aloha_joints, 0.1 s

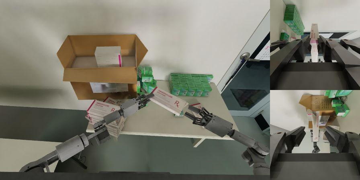R joints 83 -92 -50 -74 104 82 -19, 504 -300 313, 57 82 0, -1 1 -100, 54. L joints 69 109 -65 -54 32 -17 -119, 603 -98 312, 55 -84 0, -1 -1 100, 13. Torso joints 42. Base. Camera 105 -1 932, 67 0 -75, 1 -100 0
[1.197, 1.905, -1.135, -0.934, 0.556, -0.301, -2.073, 0.18, 1.454, -1.614, -0.864, -1.296, 1.810, 1.431, -0.323, 0.73, 0.042, 0.000, 0.000, 0.000]

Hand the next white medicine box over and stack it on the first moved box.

[1.197, 1.905, -1.135, -0.934, 0.556, -0.301, -2.073, 0.00, 1.499, -1.630, -0.888, -1.293, 1.771, 1.392, -0.323, 0.50, 0.042, 0.000, 0.000, -0.001]
